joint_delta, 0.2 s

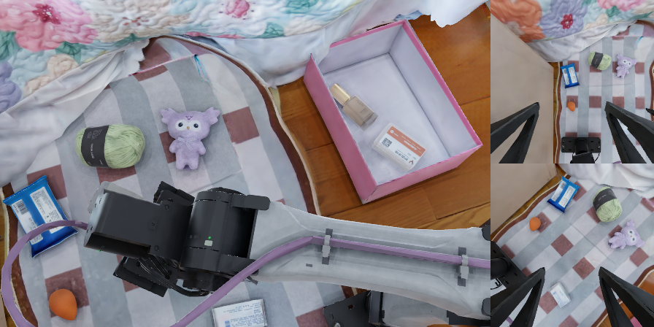R joints 60 87 77 -52 7 11, 202 82 207, 33 34 -88, 73 -68 2, 74. L joints 14 74 90 -79 6 11, 271 280 318, 47 1 -88, 2 -100 0, 90. Camera 56 -3 801, 32 -11 -94, -33 -94 0

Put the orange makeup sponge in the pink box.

R577626576571543566501
